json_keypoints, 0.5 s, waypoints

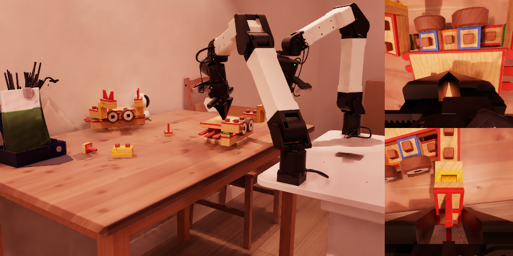R 218 -91 112, 27 -3 -96, -14 -99 -1, 31. L 369 -3 92, -2 -27 -96, -2 96 -27, 0. Camera -296 1139 334, 56 -80 -21, -82 -58 0
{"right": {"points": [184.8, -87.2, 227.5, 221.2, -65.4, 112.4, 214.2, -116.0, 112.0]}, "left": {"points": [371.1, 29.5, 207.4, 368.6, 6.7, 89.2, 368.9, -12.5, 94.5]}}

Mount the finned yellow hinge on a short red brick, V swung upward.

{"right": {"points": [229.4, -87.9, 243.3, 217.7, -65.3, 124.5, 209.9, -103.3, 124.3]}, "left": {"points": [371.3, 31.7, 196.1, 367.9, 14.6, 76.9, 368.5, -5.4, 81.5]}}
